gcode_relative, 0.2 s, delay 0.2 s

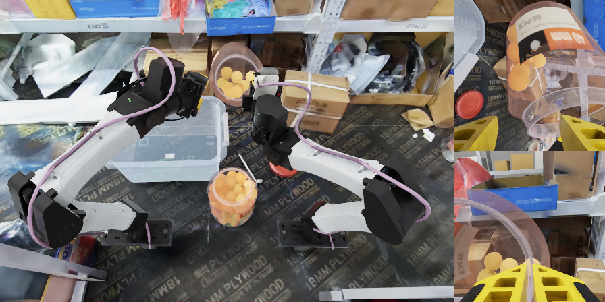R 346 -94 466, 100 2 0, 2 -100 -3, 3. L 314 66 458, 73 -43 -53, 42 -33 84, 47. Camera -197 -12 1011, 50 1 -86, 1 -100 0

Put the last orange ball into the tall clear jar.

T1 G91 G1 X-4.8 Y-19.2 Z0.7 A0.1 B1.8 C-0.1 S0.0
T2 G91 G1 X0.0 Y0.0 Z0.0 A0.0 B0.0 C0.0 S47.5
